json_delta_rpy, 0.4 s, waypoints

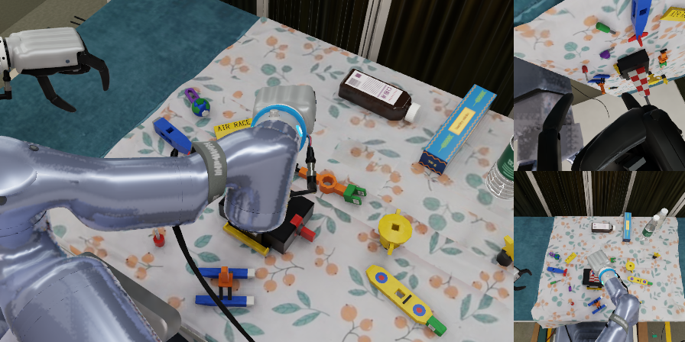R 414 0 204, -19 29 -94, 87 50 -2, 27, tips -36 70 129, -36 119 135, -33 84 80, -50 84 71, -68 90 65. L 363 327 165, -12 -73 -67, 89 -38 25, 55, tips 47 53 130, 50 127 138, 39 83 80, 54 84 68, 70 91 59. Camera 9 -247 822, 48 32 -82, 55 -83 0

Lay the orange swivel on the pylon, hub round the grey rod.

{"right": {"position": {"x": 13.5, "y": -13.5, "z": 15.6}, "rotation": {"roll": 5.7, "pitch": 0.9, "yaw": -0.5}, "grip": 0.35, "thumb": {"thumb_x": 0.0, "thumb_y": 0.8, "thumb_z": -0.2}, "index": {"index_x": 0.1, "index_y": -0.6, "index_z": -0.2}}, "left": {"position": {"x": 0.2, "y": -0.2, "z": 0.2}, "rotation": {"roll": 0.0, "pitch": 0.0, "yaw": -0.1}, "grip": 0.61, "thumb": {"thumb_x": 0.0, "thumb_y": 0.4, "thumb_z": 0.0}, "index": {"index_x": 0.0, "index_y": -0.3, "index_z": -0.1}, "middle": {"middle_x": 0.1, "middle_y": 0.0, "middle_z": 0.1}}}
